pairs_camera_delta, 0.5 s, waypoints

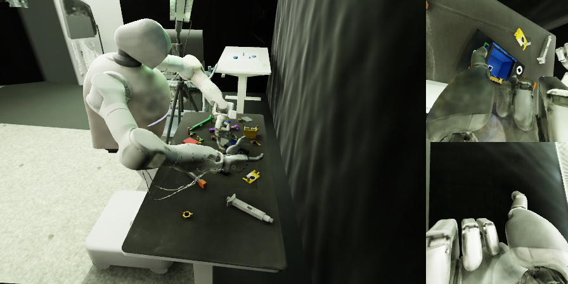R 170 26 1139, 61 -51 60, -68 -73 8, 95, tips -67 -41 197, -71 -154 195, -28 -80 96, -7 -84 89, 10 -90 78. L 102 9 1357, 65 73 -23, -67 40 -63, 92, tips -56 43 197, -57 151 197, -26 77 97, -6 79 93, 13 85 83. Camera 816, 0 -85 -53

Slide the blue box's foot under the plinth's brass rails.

R: index index_x=+0 index_y=+0 index_z=+0 | L: position x=-4 y=+4 z=-6 rotation rx=+0.0 ry=-0.1 rz=-0.1 grip=+3 thumb thumb_x=+0 thumb_y=+1 thumb_z=+0 index index_x=+0 index_y=-1 index_z=+0
